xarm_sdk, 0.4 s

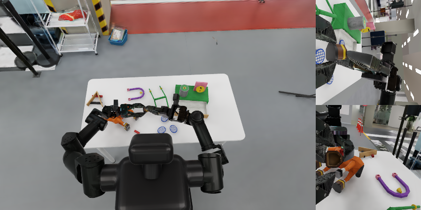R 465 35 169, 35 85 -41, 4 -45 -89, 52. L 469 52 159, 9 -99 -13, -100 -8 -4, 35. Camera -96 -15 1280, 47 -2 -88, -3 -100 0
right.set_servo_cartesian([465.2, 35.3, 168.9, -114.5, -11.0, -17.3])
right.set_gripper_position(464)
left.set_servo_cartesian([469.3, 52.5, 159.0, -164.5, -82.1, -100.6])
left.set_gripper_position(314)

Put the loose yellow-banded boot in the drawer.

right.set_servo_cartesian([464.8, 35.5, 169.3, -115.0, -11.4, -17.2])
right.set_gripper_position(0)
left.set_servo_cartesian([469.5, 52.4, 159.3, -164.8, -82.2, -100.3])
left.set_gripper_position(0)
